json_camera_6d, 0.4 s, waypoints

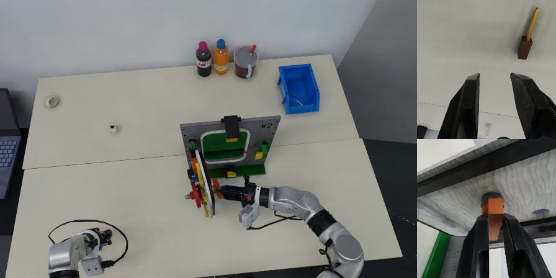R 34 144 857, -96 -7 28, -14 -74 -65, 11. L -307 281 926, 11 8 99, -98 19 9, 28. Camera 1017, -2 -44 -90
{"right": {"position": [0.034, 0.144, 0.857], "rotation": [-0.255, 0.663, -0.704, -0.136, -0.745, -0.653], "gripper": 0.011}, "left": {"position": [-0.307, 0.281, 0.926], "rotation": [0.177, 0.979, -0.096, -0.978, 0.186, 0.093], "gripper": 0.028}}

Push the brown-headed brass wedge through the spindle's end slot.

{"right": {"position": [0.034, 0.144, 0.857], "rotation": [-0.255, 0.663, -0.704, -0.136, -0.745, -0.653], "gripper": 0.000}, "left": {"position": [-0.330, 0.293, 0.928], "rotation": [0.196, 0.967, -0.165, -0.981, 0.195, -0.021], "gripper": 0.027}}
